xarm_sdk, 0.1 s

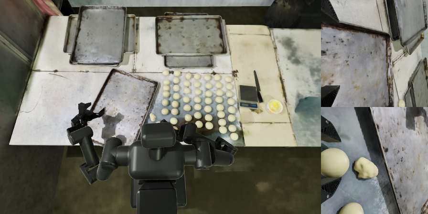R 249 -13 18, 43 53 -73, 77 -64 0, 67. L 375 440 128, 76 -30 -57, -37 -93 0, 108. Camera -33 -8 1274, 33 -1 -95, 0 -100 1
right.set_servo_cartesian([249.5, -12.5, 17.7, -179.6, -43.0, 50.0])
right.set_gripper_position(530)
left.set_servo_cartesian([374.7, 440.4, 128.4, 179.7, -55.1, -21.4])
left.set_gripper_position(850)

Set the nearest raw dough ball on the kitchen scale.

right.set_servo_cartesian([252.4, -9.5, 10.2, -179.5, -43.0, 49.9])
right.set_gripper_position(486)
